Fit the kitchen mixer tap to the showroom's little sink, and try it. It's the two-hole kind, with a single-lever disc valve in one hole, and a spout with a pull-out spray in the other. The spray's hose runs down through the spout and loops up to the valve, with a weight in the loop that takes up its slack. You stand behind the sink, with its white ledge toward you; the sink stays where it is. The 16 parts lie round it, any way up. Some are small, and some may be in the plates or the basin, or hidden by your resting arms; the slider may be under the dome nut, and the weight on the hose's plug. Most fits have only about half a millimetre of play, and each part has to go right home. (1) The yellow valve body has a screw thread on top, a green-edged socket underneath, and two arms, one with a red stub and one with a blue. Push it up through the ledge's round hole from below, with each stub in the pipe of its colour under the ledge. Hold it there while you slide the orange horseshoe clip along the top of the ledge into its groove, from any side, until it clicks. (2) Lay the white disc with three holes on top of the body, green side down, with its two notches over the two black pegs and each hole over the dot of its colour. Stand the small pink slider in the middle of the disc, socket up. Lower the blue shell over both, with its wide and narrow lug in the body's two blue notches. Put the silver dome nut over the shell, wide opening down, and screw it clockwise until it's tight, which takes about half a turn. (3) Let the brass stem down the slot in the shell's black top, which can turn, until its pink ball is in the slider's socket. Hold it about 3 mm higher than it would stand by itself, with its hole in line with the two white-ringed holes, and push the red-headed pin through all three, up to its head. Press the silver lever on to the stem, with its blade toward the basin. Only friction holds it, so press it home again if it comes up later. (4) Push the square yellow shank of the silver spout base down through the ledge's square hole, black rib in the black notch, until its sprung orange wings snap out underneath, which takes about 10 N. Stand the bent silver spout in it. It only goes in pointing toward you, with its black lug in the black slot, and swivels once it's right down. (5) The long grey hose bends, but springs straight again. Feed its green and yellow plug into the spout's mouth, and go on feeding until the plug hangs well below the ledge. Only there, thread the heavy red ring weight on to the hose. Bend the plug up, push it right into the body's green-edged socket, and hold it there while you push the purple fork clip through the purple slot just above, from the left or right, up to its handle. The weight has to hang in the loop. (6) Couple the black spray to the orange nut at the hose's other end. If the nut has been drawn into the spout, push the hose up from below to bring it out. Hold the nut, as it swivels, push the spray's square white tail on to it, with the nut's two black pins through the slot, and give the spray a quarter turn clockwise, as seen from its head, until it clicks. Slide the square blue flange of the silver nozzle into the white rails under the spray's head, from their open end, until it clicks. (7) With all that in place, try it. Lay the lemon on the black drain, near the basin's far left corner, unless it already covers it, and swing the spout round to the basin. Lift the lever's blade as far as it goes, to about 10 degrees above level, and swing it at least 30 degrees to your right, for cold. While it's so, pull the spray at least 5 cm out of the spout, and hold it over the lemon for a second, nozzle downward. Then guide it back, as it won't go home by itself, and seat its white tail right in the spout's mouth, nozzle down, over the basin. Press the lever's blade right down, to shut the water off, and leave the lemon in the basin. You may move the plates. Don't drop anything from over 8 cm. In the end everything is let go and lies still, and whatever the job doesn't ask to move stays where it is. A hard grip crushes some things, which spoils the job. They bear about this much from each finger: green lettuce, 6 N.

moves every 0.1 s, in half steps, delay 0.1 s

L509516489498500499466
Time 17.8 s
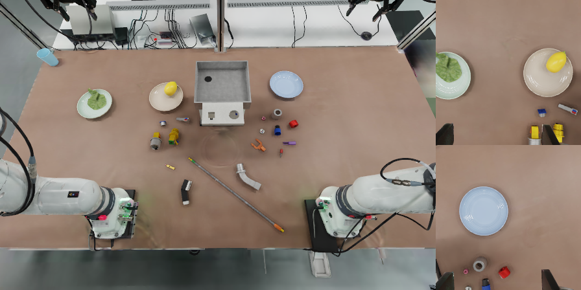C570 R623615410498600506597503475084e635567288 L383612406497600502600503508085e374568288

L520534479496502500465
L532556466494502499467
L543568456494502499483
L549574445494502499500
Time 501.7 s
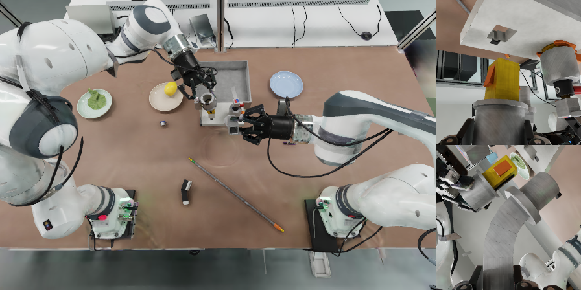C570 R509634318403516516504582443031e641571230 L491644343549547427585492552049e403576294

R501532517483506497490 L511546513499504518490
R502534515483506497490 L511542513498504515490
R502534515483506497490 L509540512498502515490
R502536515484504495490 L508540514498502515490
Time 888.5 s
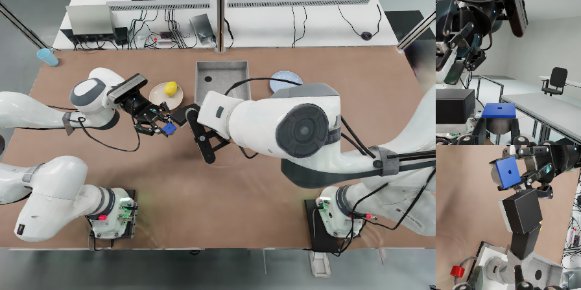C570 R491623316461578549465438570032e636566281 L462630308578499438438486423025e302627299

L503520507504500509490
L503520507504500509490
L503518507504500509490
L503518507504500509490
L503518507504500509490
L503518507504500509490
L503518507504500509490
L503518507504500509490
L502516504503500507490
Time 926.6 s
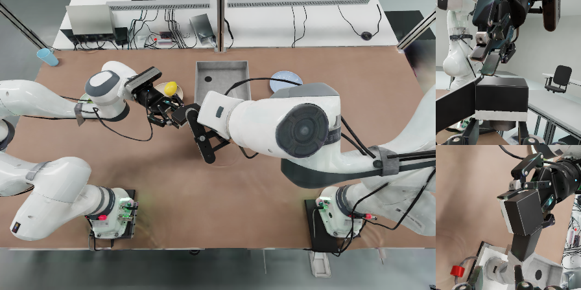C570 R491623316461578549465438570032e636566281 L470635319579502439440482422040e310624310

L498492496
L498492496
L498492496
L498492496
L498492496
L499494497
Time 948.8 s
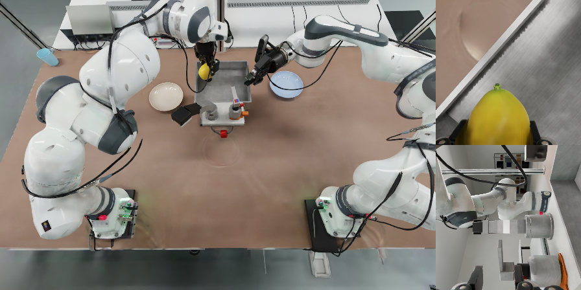C570 R526646369425501434498600503032e667624336 L487672405500600500567500426059e423597304

L502512492
L501514494
L501514494
L501516494
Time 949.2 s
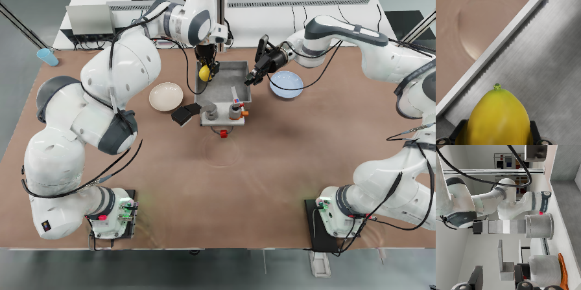C570 R526646369425501434498600503032e667624336 L487674405500600500567499426059e424597303

L501516494
L501512494
L501512494
L503512495
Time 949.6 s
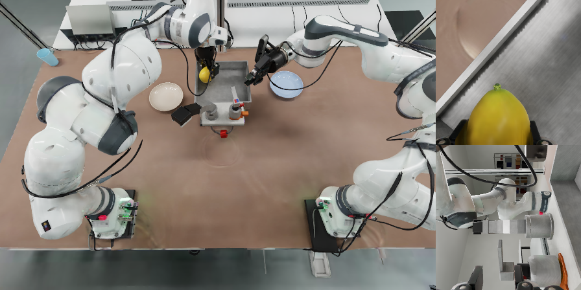C570 R526646369425501434498600503032e667624336 L487676405500600499568499426059e424597303

L503514495
L503514495
L502510497
L502508497
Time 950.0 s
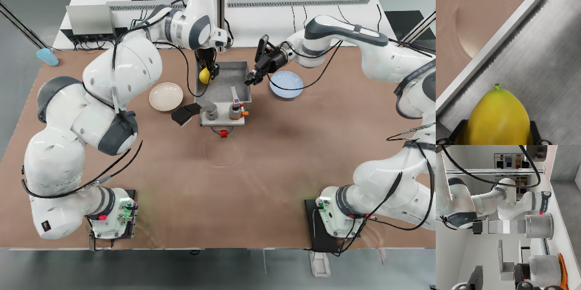C570 R526646369425501434498600503032e667624336 L487678404500600499568499426059e424597303

L500500500
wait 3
L500500500500500500518
L500500500500500500518
L500500500500500500518
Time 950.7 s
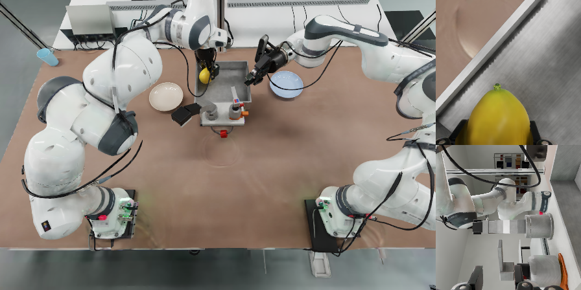C570 R526646369425501434498600503032e667624336 L487678404500600500568499426061e424597303

L500500500500500500512
hold
hold
hold
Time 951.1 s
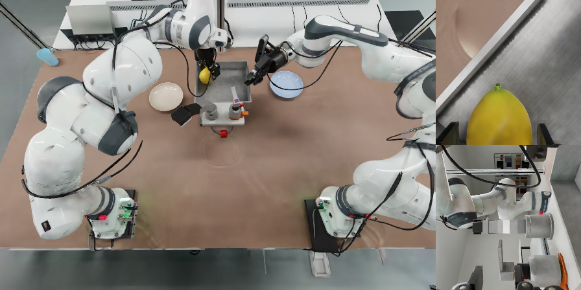C570 R526646369425501434498600503032e667624336 L487678404501600499568499427076e424597303

hold
hold
hold
hold
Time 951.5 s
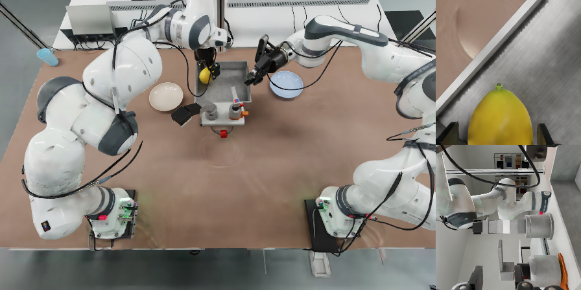C570 R526646369425501434498600503032e667624336 L487677404501600500568499427076e424597303

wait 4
L500480500
L500458500
L501412491497500501500
L501372479495500501500
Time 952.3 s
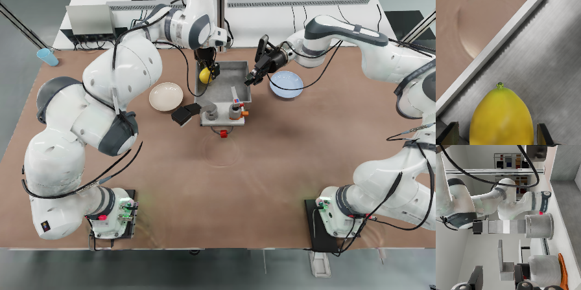C570 R526646369425501434498600503032e667624336 L487676404500600500568500427076e424596303

L498358445487496502500
L493364414480490502500
L488384388475486506500
L486400372475486511500
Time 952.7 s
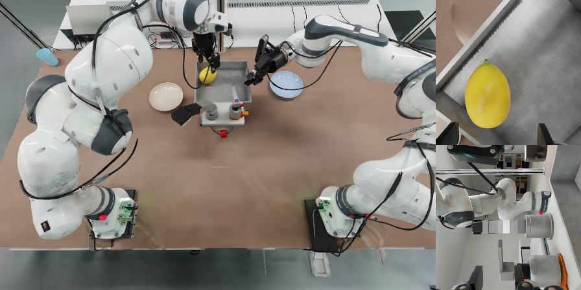C570 R526646369425501434498600503032e667624336 L487658396500600492568494427076e421593301

L487408366476486513500
L485412365479486515500
L481412365483488520500
L475412366487488522500
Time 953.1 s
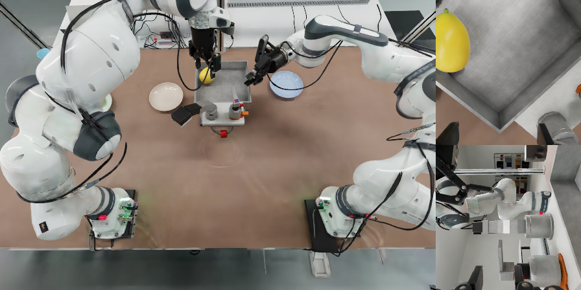C570 R526646369425501434498600503032e667624336 L487645375496597478572487432076e418587296

L470412368490490524500
L469412369492490525500
L468414371495490527500
L467416375499490529500
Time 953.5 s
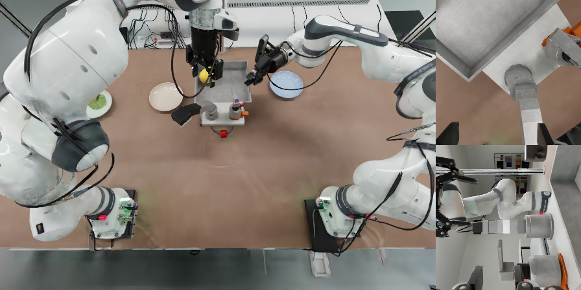C570 R526646369425501434498600503032e667624336 L486632354488594470575489435076e416582290

L470428398503492525500
L474440419505492522500
L476454446508492519500
L476464462507492516500
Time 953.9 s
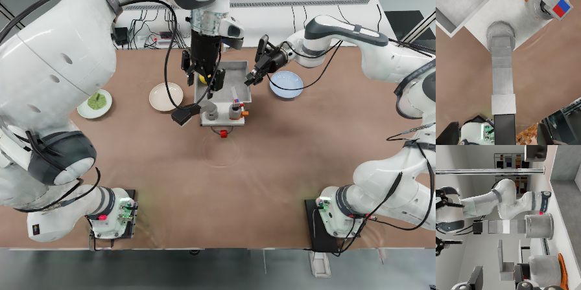C570 R526646369425501434498600503032e667624336 L484623337479592467577495436076e415579284

L478470478506494513500
L480474486507494511500
L483478494508494510500
L484480500509496508500
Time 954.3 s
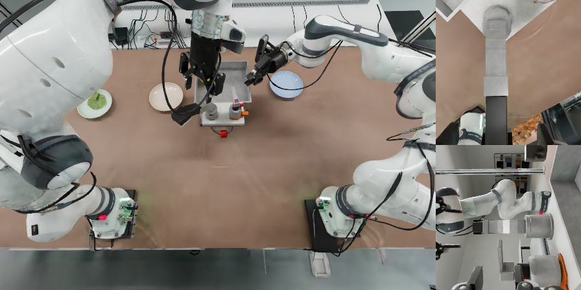C570 R526646369425501434498600503032e667624336 L483621333476591466578497437076e414578283

L485480502509496508500
L485480502508496507500
L485480502508496507500
L486482503509496505500
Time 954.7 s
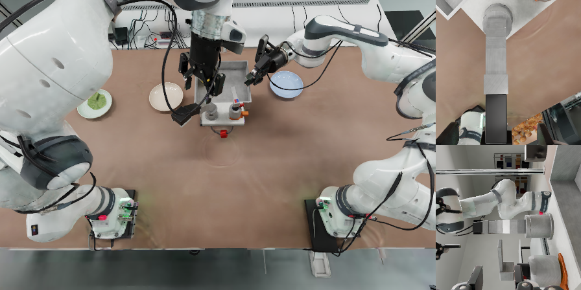C570 R526646369425501434498600503032e667624336 L483621332475591467578498437076e414578283

L486482503509496505500
L486482503509496505500
L486482503509496505500
L486482503509496505500
L486484503509496505500
L490484501507496504500
L494488499
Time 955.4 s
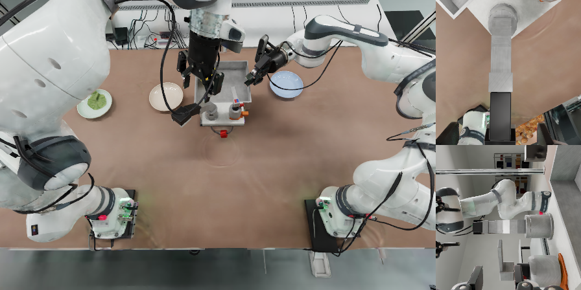C570 R526646369425501434498600503032e667624336 L482620333474591468578500438076e414578282

L496494500
L496496500
L498498499
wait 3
L497498501
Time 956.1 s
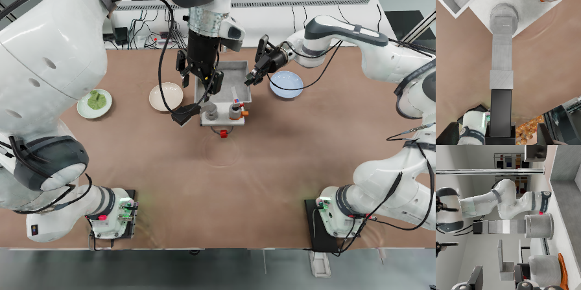C570 R526646369425501434498600503032e667624336 L482619333474592469579501438076e413577282

L497498501
L497496501
L497496501
L497496501
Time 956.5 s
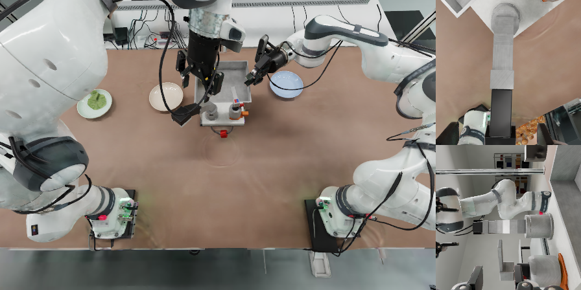C570 R526646369425501434498600503032e667624336 L481619333474592470579502438076e413577282

L497498501
hold
L495508497500500500474
L492518493500500500474
L488538486498502499475
L485550479498502496491
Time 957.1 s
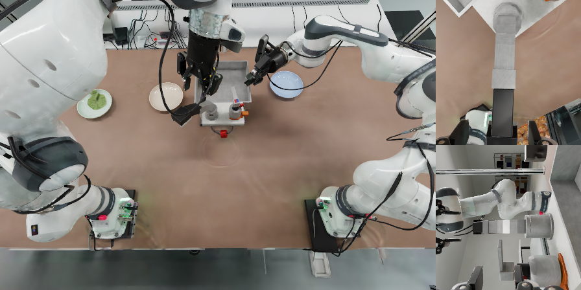C570 R526646369425501434498600503032e667624336 L481619333473591470579503438059e413577282

L484556476
L486542477
L485536479
L487532483
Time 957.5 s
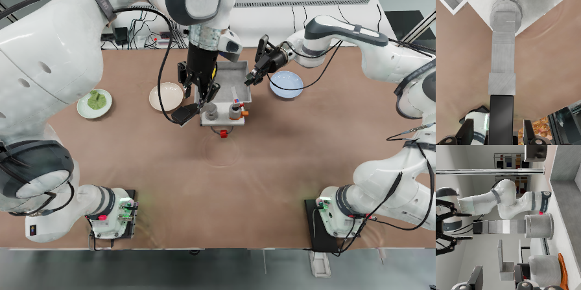C570 R526646369425501434498600503032e667624336 L479625331472591470578503437050e409574279

L490530485500502496500
L492530486
L495524490
L495522492
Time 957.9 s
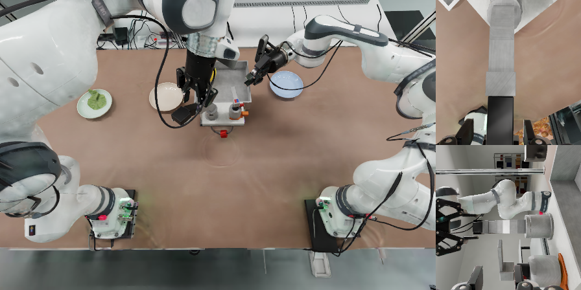C570 R526646369425501434498600503032e667624336 L478629329472591470577503437050e406573278

L495522492
L494520494
L495518492
L495516492
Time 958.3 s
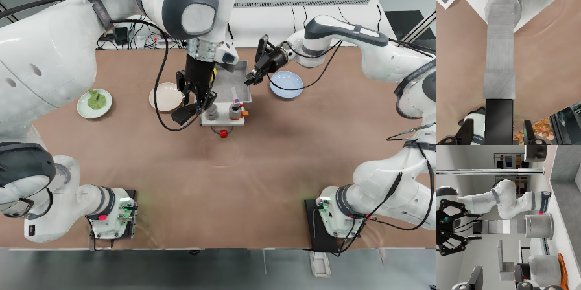C570 R526646369425501434498600503032e667624336 L477631328472591470577503436050e405572277

L496514495
L498510496
L499508497
L501508498
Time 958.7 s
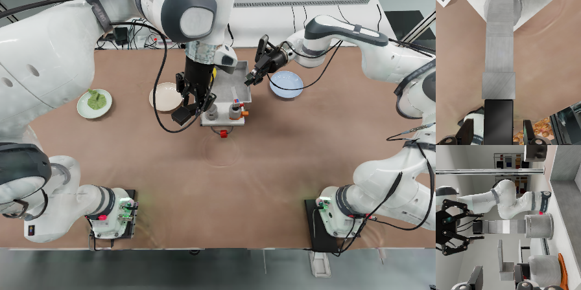C570 R526646369425501434498600503032e667624336 L477632327472591469577502436050e404571277

L500508500
L500508500
L498506499
L498504499
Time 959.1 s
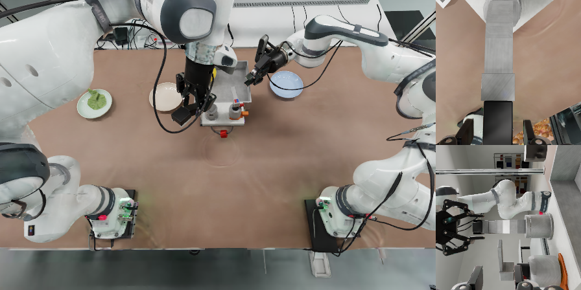C570 R526646369425501434498600503032e667624336 L477632328472591470577502436050e403571277

hold
hold
hold
hold
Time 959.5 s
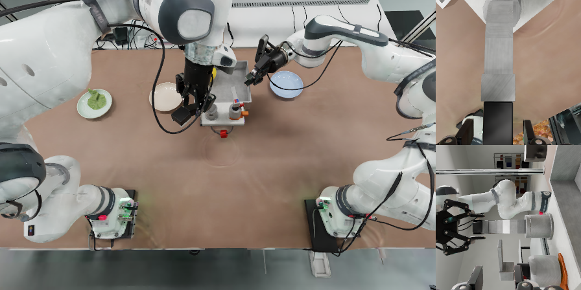C570 R526646369425501434498600503032e667624336 L477633327473592470577502437050e402571277

hold
hold
hold
hold
L502500501500500500460
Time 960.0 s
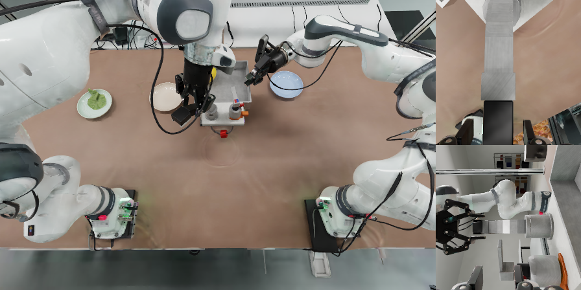C570 R526646369425501434498600503032e667624336 L477633327474592470577501437050e402571277

L502500501500500500460
L502500501500500500460
L502500501500500500467
L502500501500500500472
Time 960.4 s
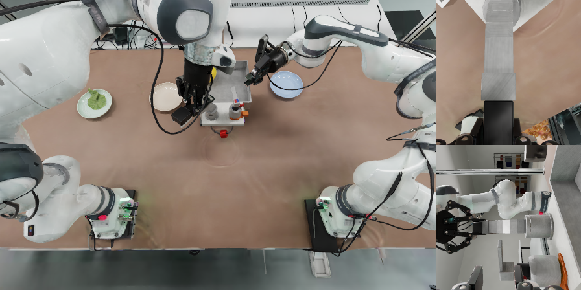C570 R526646369425501434498600503032e667624336 L477633327474592470577501437028e402571277

L502500501500500500472
L502500501500500500472
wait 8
L497500505500506500490
L494500510500514500490
L486502520500528500490
L478502529500542500490
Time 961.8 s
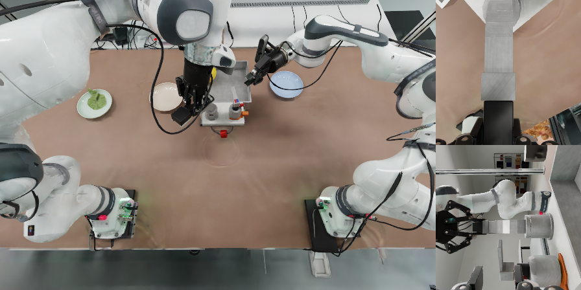C570 R526646369425501434498600503032e667624336 L476633327473592471576501435028e402571277

L476504537498550499490
L476504539498552499490
L477504542500552500490
L480504544500554500490
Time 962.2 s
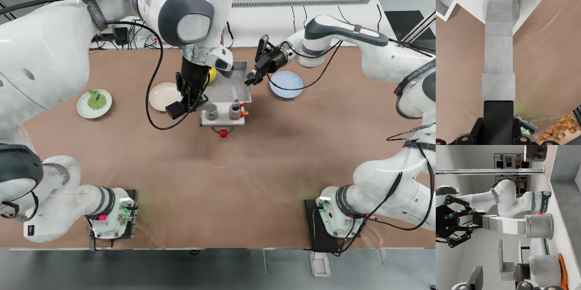C570 R526646369425501434498600503032e667624336 L472633331468592477560501420028e402571276

L483504544500554500490
L487504546500554500490
L488506547498552499490
L489506545498552499490
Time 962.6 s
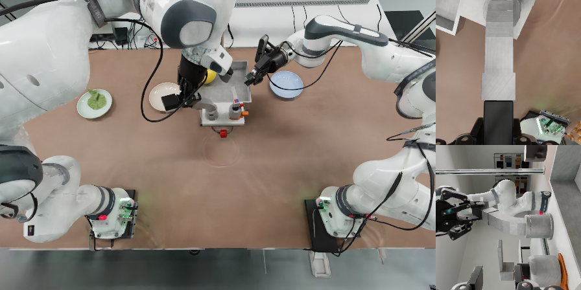C570 R526646369425501434498600503032e667624336 L469633337463592486537501407028e402571276

L493506547498552499490
L496506546498554499490
L498506546498554499490
L499506544498554499490
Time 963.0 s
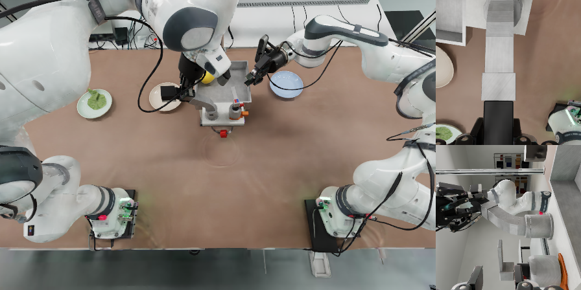C570 R526646369425501434498600503032e667624336 L468632343460591496512501401028e402571276

L502506543499552497490
L505508543498552496490
L506508541498552496490
L508508542498554496490
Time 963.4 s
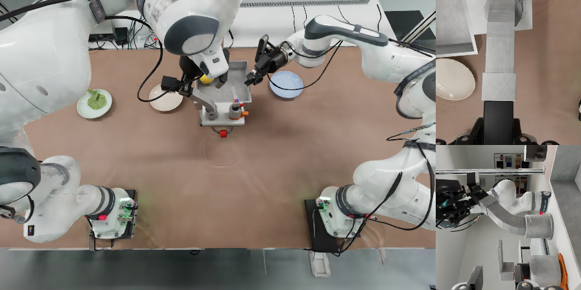C570 R526646369425501434498600503032e667624336 L468632349459591506490502401028e402570276

L511508539498554496490
L512508538497554498490
L515508537497552498490
L518508536497552498490
